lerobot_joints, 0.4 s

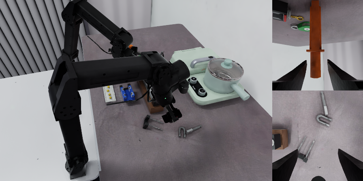R joints 11 97 84 -63 3 11, 358 -242 139, 26 -1 -97, -1 -100 1, 73. L joints -44 113 83 -81 -58 66, 326 199 136, 44 75 -50, -86 51 0, 38. Camera 136 -619 687, 19 68 -71, 96 -27 -1
{"right_j1.pos": 11.1, "right_j2.pos": 96.6, "right_j3.pos": 84.2, "right_j4.pos": -62.8, "right_j5.pos": 3.4, "right_j6.pos": 10.9, "right_grip.pos": 83, "left_j1.pos": -43.7, "left_j2.pos": 112.7, "left_j3.pos": 83.3, "left_j4.pos": -81.3, "left_j5.pos": -57.8, "left_j6.pos": 65.9, "left_grip.pos": 44}

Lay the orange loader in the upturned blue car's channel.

{"right_j1.pos": 11.1, "right_j2.pos": 96.6, "right_j3.pos": 84.2, "right_j4.pos": -62.8, "right_j5.pos": 3.4, "right_j6.pos": 10.9, "right_grip.pos": 82, "left_j1.pos": -41.6, "left_j2.pos": 111.9, "left_j3.pos": 80.5, "left_j4.pos": -75.3, "left_j5.pos": -59.4, "left_j6.pos": 70.1, "left_grip.pos": 45}
